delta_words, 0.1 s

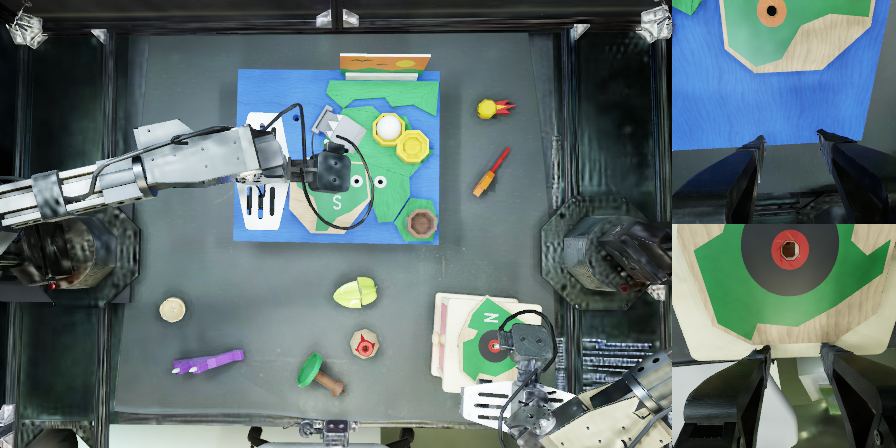R 234 737 -222, 0 100 -3, 100 -1 -8, 34. L -118 686 102, -3 100 0, -1 0 -100, 35. Camera 861, -2 100 5, 100 2 0

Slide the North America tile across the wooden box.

R down 2 away 9 tipaway 0 close 1 L right 0 tipaway 0 close 1
